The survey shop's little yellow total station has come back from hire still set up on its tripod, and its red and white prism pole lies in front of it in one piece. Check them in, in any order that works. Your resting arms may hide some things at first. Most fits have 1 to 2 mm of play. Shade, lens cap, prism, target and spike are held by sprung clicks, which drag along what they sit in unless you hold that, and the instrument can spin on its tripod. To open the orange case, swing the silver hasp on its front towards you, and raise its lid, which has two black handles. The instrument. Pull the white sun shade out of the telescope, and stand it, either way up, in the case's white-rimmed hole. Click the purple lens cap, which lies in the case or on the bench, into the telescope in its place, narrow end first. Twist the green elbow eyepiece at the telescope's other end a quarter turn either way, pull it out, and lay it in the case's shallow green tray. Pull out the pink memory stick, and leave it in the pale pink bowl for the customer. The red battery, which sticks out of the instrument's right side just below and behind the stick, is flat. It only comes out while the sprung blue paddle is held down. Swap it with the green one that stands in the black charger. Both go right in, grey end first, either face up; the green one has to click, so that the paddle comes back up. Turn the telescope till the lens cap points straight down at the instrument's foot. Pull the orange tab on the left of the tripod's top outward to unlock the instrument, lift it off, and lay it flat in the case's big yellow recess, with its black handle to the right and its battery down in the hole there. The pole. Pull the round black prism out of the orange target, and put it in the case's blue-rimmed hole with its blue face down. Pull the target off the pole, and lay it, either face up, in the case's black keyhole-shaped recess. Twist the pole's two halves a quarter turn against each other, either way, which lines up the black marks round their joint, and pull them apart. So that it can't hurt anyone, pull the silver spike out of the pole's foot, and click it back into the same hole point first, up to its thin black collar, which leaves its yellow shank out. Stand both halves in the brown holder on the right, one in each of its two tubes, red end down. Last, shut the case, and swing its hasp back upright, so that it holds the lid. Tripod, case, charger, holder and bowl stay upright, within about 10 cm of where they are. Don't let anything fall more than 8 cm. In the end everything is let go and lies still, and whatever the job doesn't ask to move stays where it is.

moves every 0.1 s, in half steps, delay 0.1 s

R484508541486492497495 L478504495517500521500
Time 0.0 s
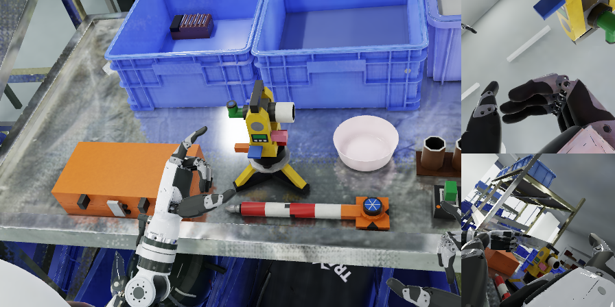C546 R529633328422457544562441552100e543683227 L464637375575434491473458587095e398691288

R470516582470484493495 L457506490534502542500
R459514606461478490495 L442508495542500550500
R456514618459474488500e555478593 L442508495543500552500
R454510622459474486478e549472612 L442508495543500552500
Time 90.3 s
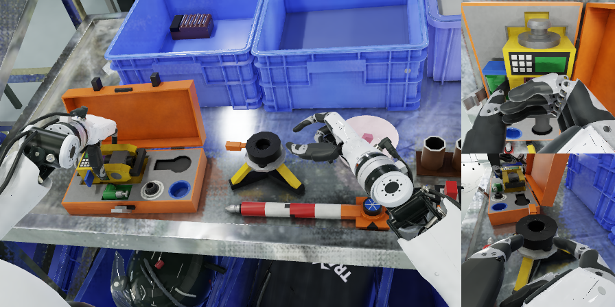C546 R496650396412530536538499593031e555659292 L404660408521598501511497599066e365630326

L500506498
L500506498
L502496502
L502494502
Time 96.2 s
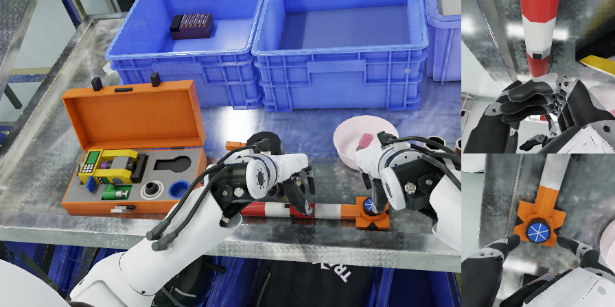C546 R525663369501600501491499600038e570620287 L499667374566572481516512598038e424648326

hold
R500518500 L506516496
R500536500 L510532494
R500542496 L512536491
R500536496 L510530494
R500520498 L506516496
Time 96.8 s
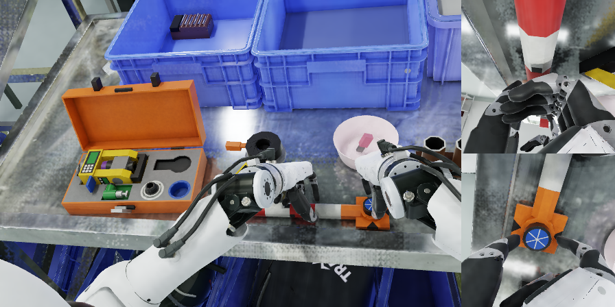C546 R525668370501600502491498600038e570622287 L501672373566572481515512598038e425651324

R500510496 L502506496
R498504498498500500460 L500500498500502500466
R498504498498500500460 L500500500500502500466
R498504500500500500475 L500500500500502500483
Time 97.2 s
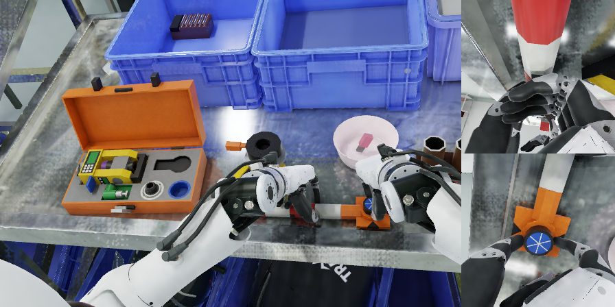C546 R525669370501600501491499600031e571623287 L501674373566572481516512598023e425652324

R498502498500500500476 L500500498498500500483
R498502498500500498476 L500500498498500500483
R498492498 L500506500
R500480500 L500510500
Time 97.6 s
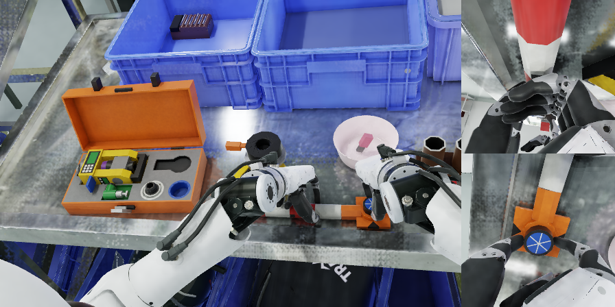C546 R525669369501600501492499600031e570622287 L501674373566572480516512598023e425652324

R500470502 L500510500
R498464504 L498508498
R498462504 L498504498
R498466502 L498498498
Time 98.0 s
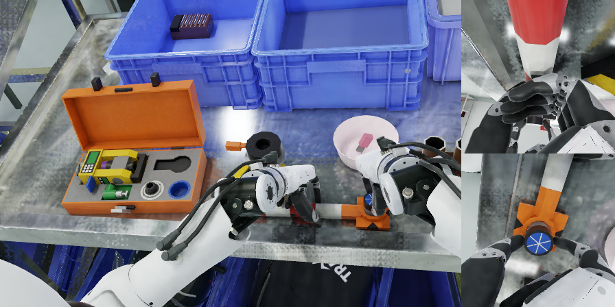C546 R525665369502600501492499600031e570621287 L502674373566572480516512598023e425652324

R500478502
R500488502
R500496500
hold
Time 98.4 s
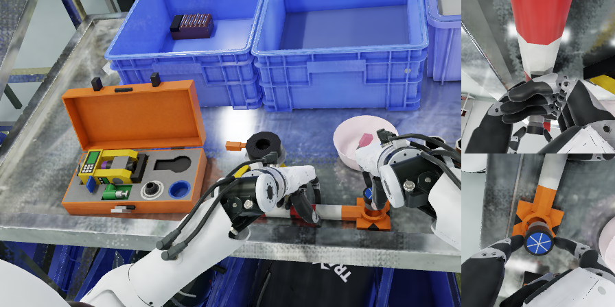C546 R525662369502600501491499600031e570620287 L501674373566572480516513598023e425652324

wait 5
R476480499501502526490 L500500500500500500519
R454460500503506552490 L500500500500500500519
R454462500501510560490 L500500500500500500514
R454470496499510560490
R452472496499508560490 L492478504502500498500
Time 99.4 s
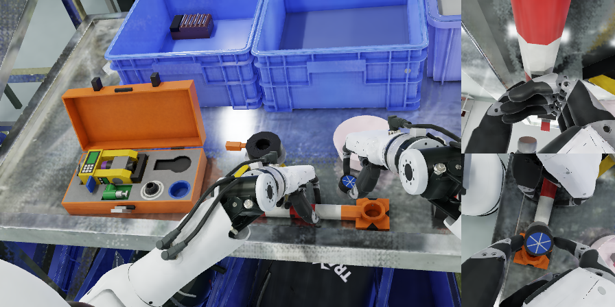C546 R516653369471596504495494600031e572622285 L501674373566572480516513598029e425652324

R452478496499508558490 L484458507
R450486496499508560490 L470442505501500476500
R448492497499508560490 L458440502502502456500
R444504495497506560490 L444454501501500446505e438592467
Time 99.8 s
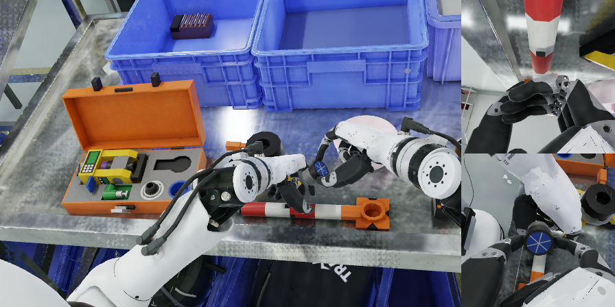C546 R505642370433574509504491600031e573630282 L499666373571568480518511598029e422651326

R440508495497506560490 L444460495499500442505e453602448
R438512495497506562490e473600489 L446462493497500440506
R436512493497506562490e462610492 L446462495499500440506
R431520491495504562490 L446462495499500440506
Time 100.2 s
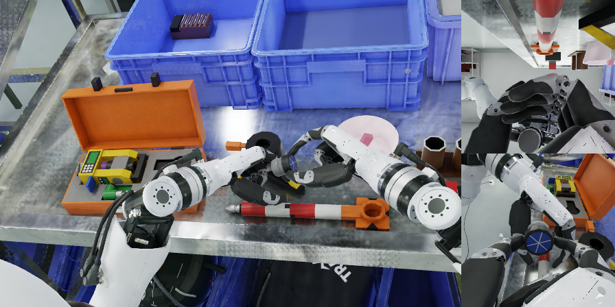C546 R494637370409538515513491599031e571644279 L488655373591535479522501598032e411669318

R432514493497504562490 L448460493497502438505
R456512494498502538490 L448458493499502438506e485552441
R478514495497498514490 L448458495499500440506e483544445
R498504500 L446464497499498446500
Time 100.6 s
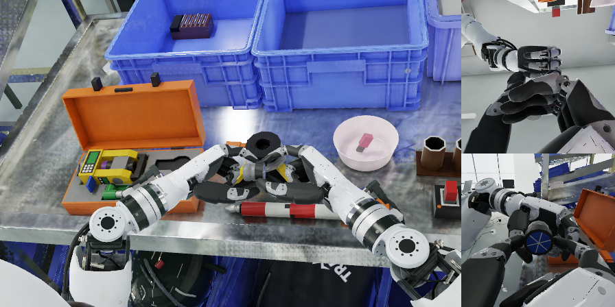C546 R483639369402502518518498598031e562663278 L478645371597492477523490597035e409681305

L450464496497500446500
L472480497498500468500e503516472
L490500502498498490500e488508491
L500504500
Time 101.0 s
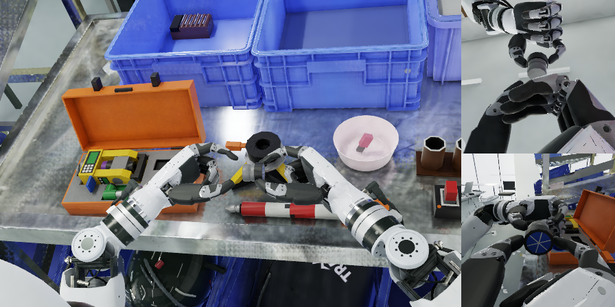C546 R482639369402501518517498598031e561663278 L469638371589461477518484597037e410687296

hold
hold
hold
L516502495500496500500
L532502490500494500500
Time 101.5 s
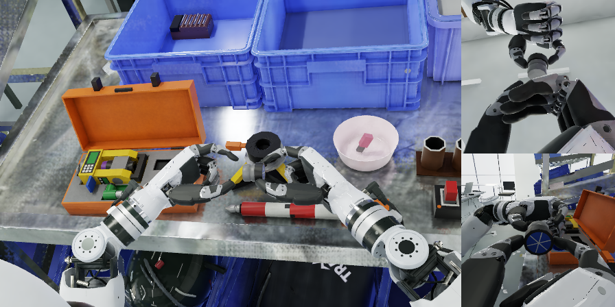C546 R482639369402501518518499598031e561663278 L469639371589461477518484597037e409687297

L535500488e494504494
L528500493e478502503
L514504497
L506500498
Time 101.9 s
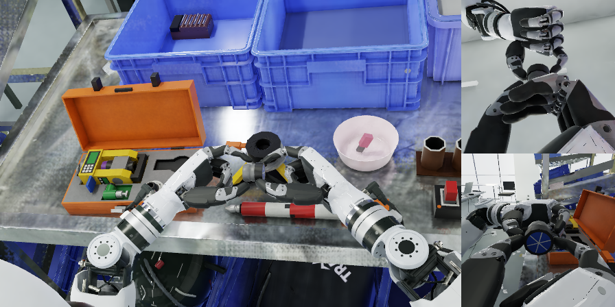C546 R483639369402501518518498598031e561663278 L475639369590461480515484598037e408688295

L500498500500500500460
L500498500500500500460
L500498500500500500480
L500498500500500500480
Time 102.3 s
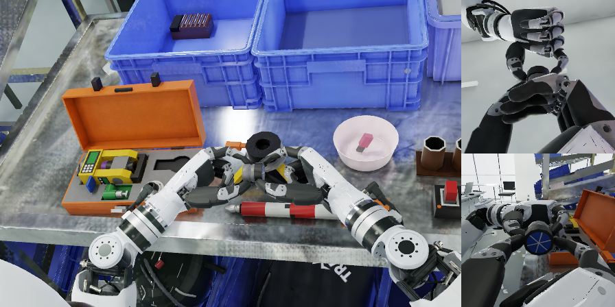C546 R482639369402501517517498598031e561663278 L475639369590461480515484598026e408688295

L500498500500500500480
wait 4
R500500500500500500520
R500500500500500500520
R500500500500500500516
R500500500500500500505
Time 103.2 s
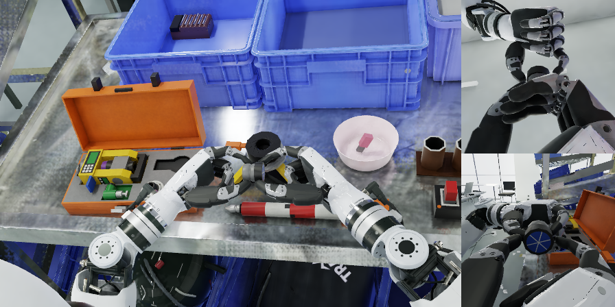C546 R482639369402501517517498598037e561663278 L475639369590461479515484598026e408687296

hold
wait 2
R514500497 L479508511511502523490
R530500495 L459516522522504547490
R536504494 L446516533527502557490
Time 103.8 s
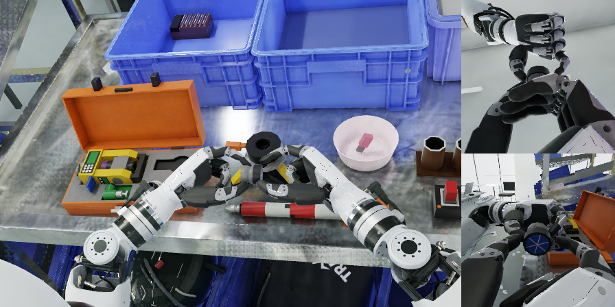C546 R484639368402500517517498598038e562663277 L473640370593472476519481596026e403685299

R536506494 L447516531527502557490e395436567
R522504495 L448514533527502557490e403428561
R508504498 L446516533527504559490
L447514531527504559490
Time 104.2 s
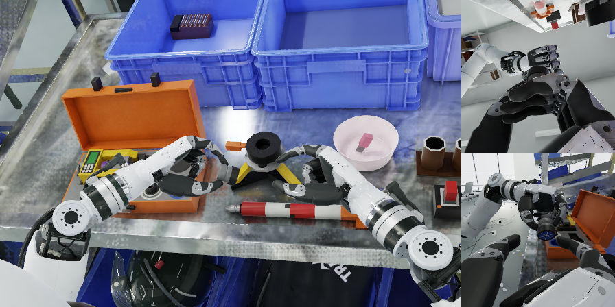C546 R489639368402501518518498598038e565661274 L464644375596509473529474592026e386675311

L447514531527502557490
L447514531527502557490
L447516531527504557490
L447514531527504557490
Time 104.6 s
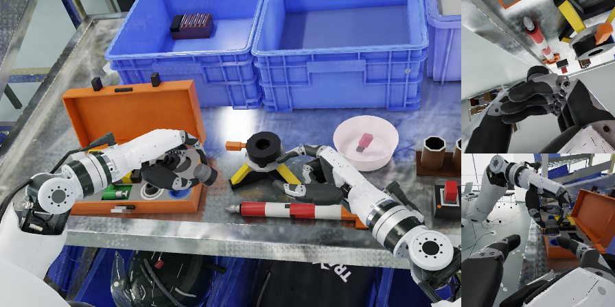C546 R489639368402501518518498598038e565661274 L454647380582552476543472586026e374661318

L447516531527502557490
L447520531527502557490
L447524529525502555490
L463542520518502539490
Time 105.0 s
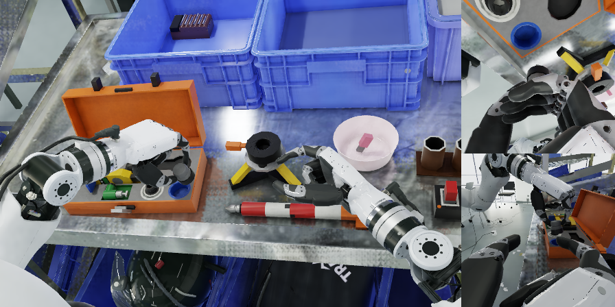C546 R489639367402501518518498598038e565661273 L442652387549586489557478579026e369649322

L479558513511502523490
L490544504502500510490
L496518500
hold
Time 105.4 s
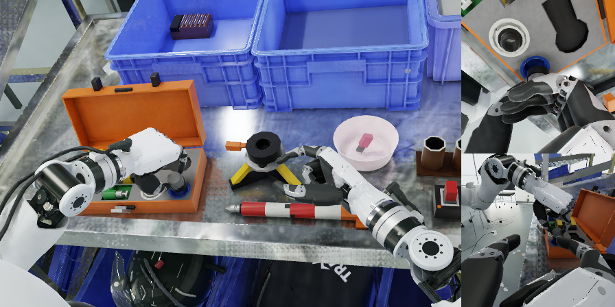C546 R489639367402501518518498598038e565661273 L438660389536593495561481577026e367649322

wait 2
L498506500
L498512500502500500490
L498514500
L498516496498500500490
L498514496
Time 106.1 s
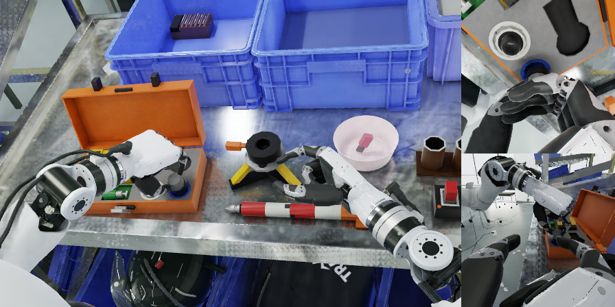C546 R489639367402501518518498598038e565661273 L438661389536593495561481577026e367649321

L500516496496502500490
L500514500486502503490
L500512504476500505490
L504506508474500505490
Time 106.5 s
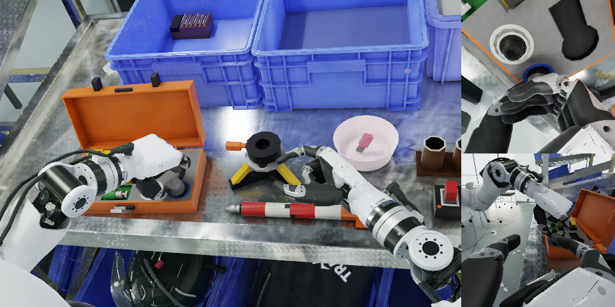C546 R489639367402501518518498598038e565661273 L438664389535593488561487578026e368649322

L504504508474500505490
L502500506486500503490
L502496504
hold
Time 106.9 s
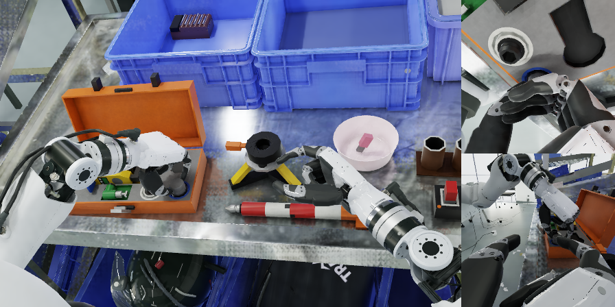C546 R489639367402501518518498598038e565661273 L438665390532592476562499579026e372645326

hold
R510514506493500474500 L502506502
R519526511487498449500 L502512502
R529514517491498438500 L500512500
R531506519493498438500 L500508498
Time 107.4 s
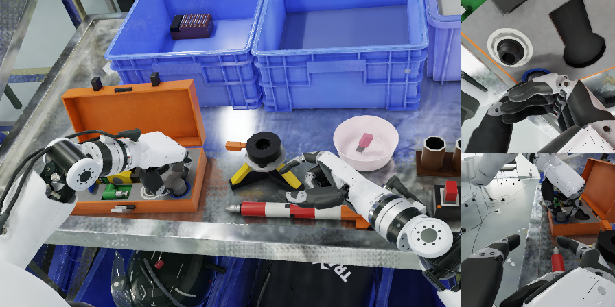C546 R490646368404525514515503599038e568654277 L438665390532592476562499579026e372645325

R529504519493498440500 L500504498500500500522
R527500521493498440500 L500504500500500500522
R525498521493498440496 L500504500500500500517
R521494523495498440500 L500502498500500500505
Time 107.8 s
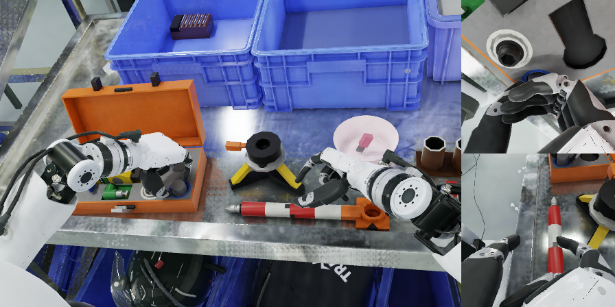C546 R495653369421561507515507599038e569641284 L438666390532592476562499579034e372646325

R515492523495496442500 L502480498498498500500
R513492523495494442500 L504456498
R509498524495494442495e455384554 L539468488496480500496
R505506524493494442495e438362551 L571496477492462500500
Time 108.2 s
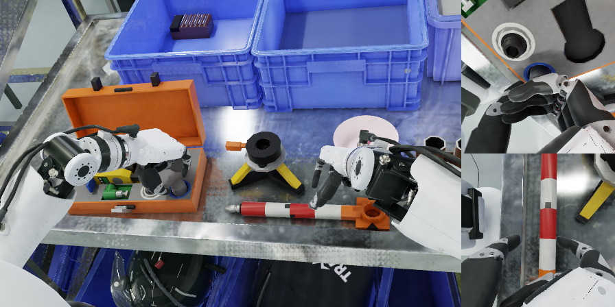C546 R502662371459591496516512598038e564622296 L439662390533591476557500582036e375644327

R493502524502496462500 L602522459488458503494
R479508523511496479500 L608526457486452503495
R484516509506496492500 L598524461488460503500
R488498505 L581518470492468502500
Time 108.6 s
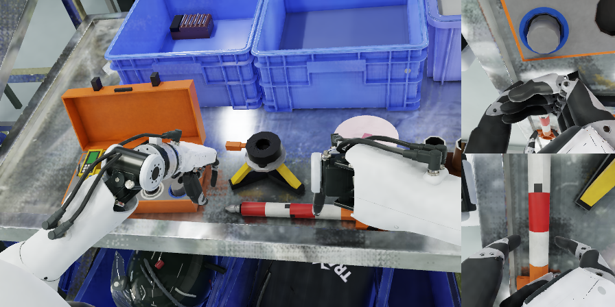C546 R502669374482598492517511598036e555606303 L457666383540590480526509596034e390642331

R494490506 L543508484496484502500e544474508
R498496504 L520500493e514482505
R498496504 L500494504
R498496504
